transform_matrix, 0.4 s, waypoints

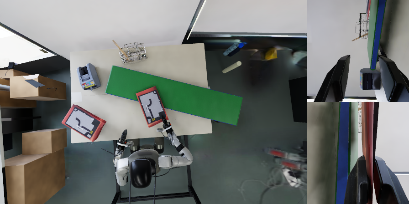R 280 -154 119, 93 38 -2, 3 -1 100, 7. L 194 137 138, 95 -32 -1, -1 0 -100, 39. Camera 338 -84 1199, 6 -1 -100, -8 -100 0
right matrix: -0.378 0.026 0.925 0.280 0.925 -0.012 0.379 -0.154 0.020 1.000 -0.019 0.119; gripper: 0.007
left matrix: -0.318 -0.005 0.948 0.194 -0.948 0.004 -0.318 0.137 -0.002 -1.000 -0.006 0.138; gripper: 0.039

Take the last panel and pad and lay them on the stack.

right matrix: -0.544 -0.004 0.839 0.298 0.839 -0.015 0.544 -0.015 0.010 1.000 0.011 0.134; gripper: 0.000
left matrix: -0.318 -0.005 0.948 0.194 -0.948 0.005 -0.318 0.137 -0.003 -1.000 -0.006 0.138
